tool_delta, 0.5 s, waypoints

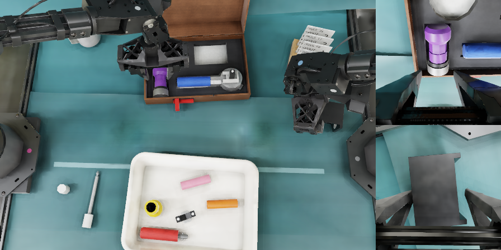R 294 749 256, 49 86 -15, -29 0 -96, 69. L -88 711 348, 1 100 -6, 100 -1 4, 42. Camera 792, -2 95 30, 100 2 0

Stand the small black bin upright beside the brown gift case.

R497498506500500500496 L500500500500500499499
